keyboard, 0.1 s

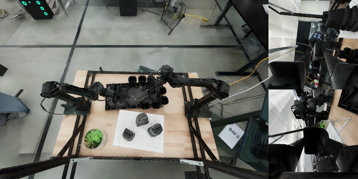R 65 653 296, -84 8 -53, 18 97 -13, 62. L -39 650 269, 95 -19 -22, 16 97 -17, 36. Camera 941, 0 90 43, 100 0 0

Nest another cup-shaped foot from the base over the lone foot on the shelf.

R> w1 x15 L> d1 w1 k1
